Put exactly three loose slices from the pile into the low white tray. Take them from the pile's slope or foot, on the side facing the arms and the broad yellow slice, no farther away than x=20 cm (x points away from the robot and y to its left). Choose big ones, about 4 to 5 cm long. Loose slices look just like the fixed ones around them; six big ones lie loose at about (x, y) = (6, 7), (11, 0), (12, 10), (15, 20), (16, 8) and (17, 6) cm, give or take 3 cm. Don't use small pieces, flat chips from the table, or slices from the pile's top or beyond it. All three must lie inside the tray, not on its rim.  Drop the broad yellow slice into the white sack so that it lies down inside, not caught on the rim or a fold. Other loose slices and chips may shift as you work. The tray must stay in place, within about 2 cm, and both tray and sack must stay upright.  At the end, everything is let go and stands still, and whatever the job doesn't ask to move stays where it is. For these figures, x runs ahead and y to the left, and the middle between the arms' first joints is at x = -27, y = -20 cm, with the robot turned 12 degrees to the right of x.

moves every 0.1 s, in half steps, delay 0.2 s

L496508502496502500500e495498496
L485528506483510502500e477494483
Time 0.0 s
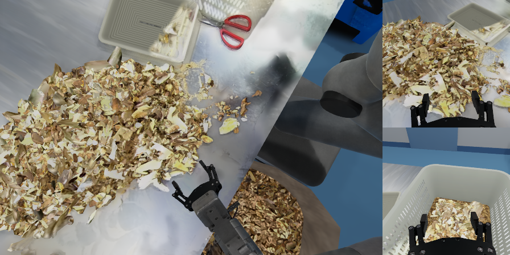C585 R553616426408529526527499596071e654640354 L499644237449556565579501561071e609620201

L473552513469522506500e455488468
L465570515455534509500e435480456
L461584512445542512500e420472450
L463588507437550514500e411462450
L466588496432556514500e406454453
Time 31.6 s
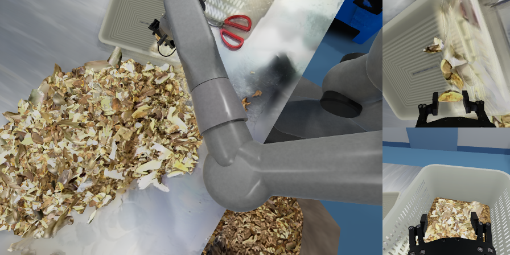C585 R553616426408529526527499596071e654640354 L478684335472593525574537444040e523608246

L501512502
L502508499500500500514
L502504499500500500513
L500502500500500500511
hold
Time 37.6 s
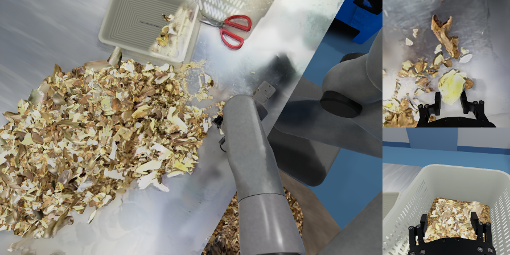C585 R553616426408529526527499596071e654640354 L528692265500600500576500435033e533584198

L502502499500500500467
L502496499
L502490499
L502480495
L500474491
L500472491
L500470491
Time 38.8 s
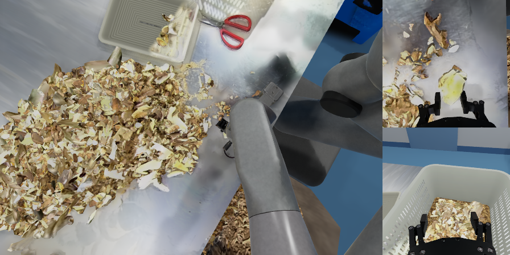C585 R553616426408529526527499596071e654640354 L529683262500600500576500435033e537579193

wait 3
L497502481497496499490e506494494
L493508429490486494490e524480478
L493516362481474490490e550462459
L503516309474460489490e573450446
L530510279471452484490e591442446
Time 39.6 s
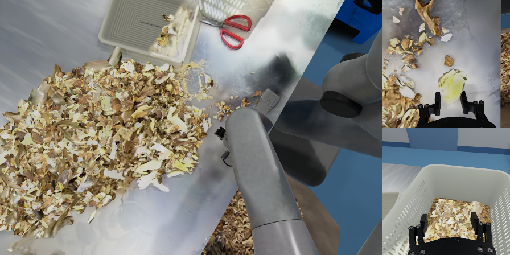C585 R553616426408529526527499596071e654640354 L528683252503600496580495440033e542575190

L557500273474446482490e606442452
L575490295481444485490e612448459
L587486330486450487490e604456473
L583486375490460490490e583468485
L554490427494474494490e553482494
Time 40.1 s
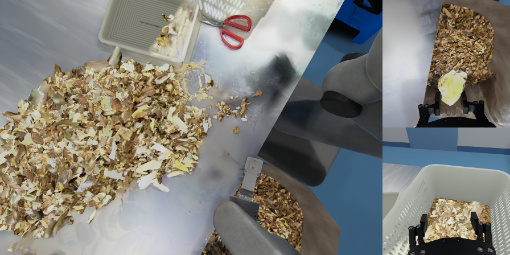C585 R553616426408529526527499596071e654640354 L540684199522596481595474482033e564562178

L522496474499488498490e521494497
L504500495
hold
hold
hold
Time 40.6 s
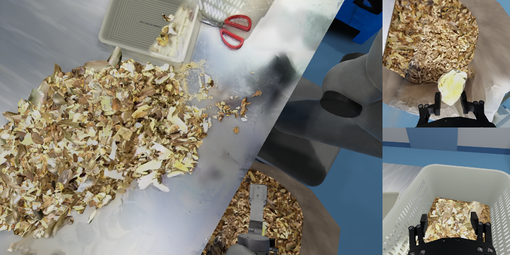C585 R553616426408529526527499596071e654640354 L549682186528594482596471498033e575558176

L502500499500500500514
L502500499500500500513
L502500499500500500510
hold
hold
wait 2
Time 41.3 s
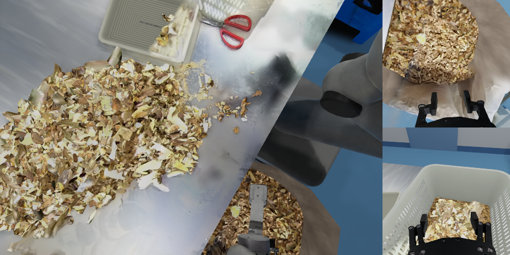C585 R553616426408529526527499596071e654640354 L550682186528594482596471498044e575558176

L500488500
L500476500
L497472499
L497470499
L498470501e503474505
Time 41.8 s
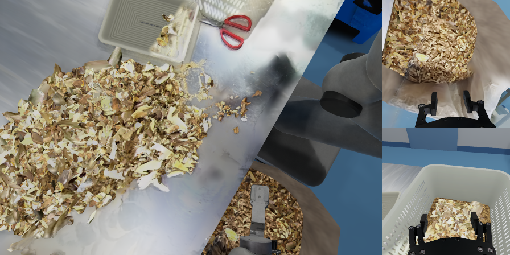C585 R553616426408529526527499596071e654640354 L550679186529594482596471498044e577557176

L498470501e499470507
L501474497
L501486497
hold
hold
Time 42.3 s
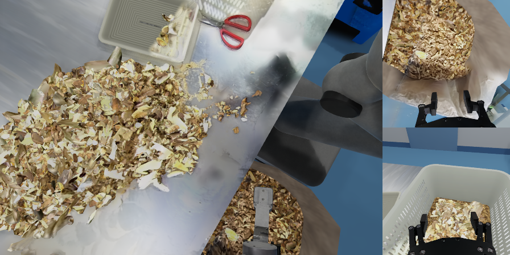C585 R553616426408529526527499596071e654640354 L550672186528594482596471498044e579552177

hold
hold
hold
hold
hold
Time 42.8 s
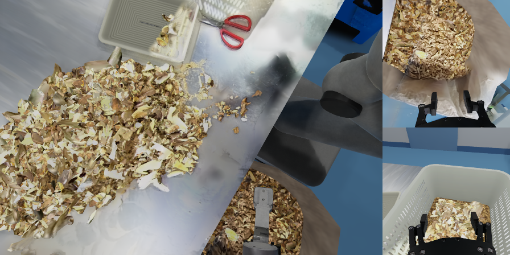C585 R553616426408529526527499596071e654640354 L550672186528594482596471498044e580552177

hold
hold
hold
hold
hold
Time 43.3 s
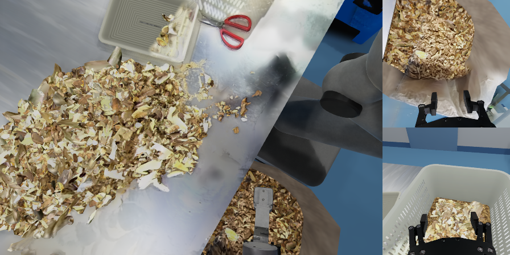C585 R553616426408529526527499596071e654640354 L550672186528594482596471498044e580552177

hold
hold
hold
hold
hold
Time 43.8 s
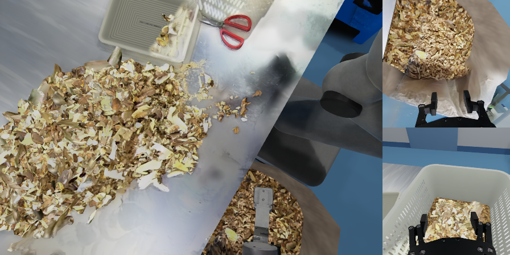C585 R553616426408529526527499596071e654640354 L550672186528594482596471498044e580552177

done
